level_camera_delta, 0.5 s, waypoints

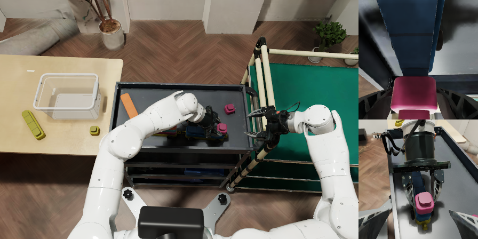R 301 903 438, -76 61 22, 25 -4 97, 67. L 216 1029 480, 70 71 -4, 7 -1 100, 42. Camera 1199, 2 89 45, 100 -3 0

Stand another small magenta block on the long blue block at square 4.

R500500500500500500501 L500512500499501500458
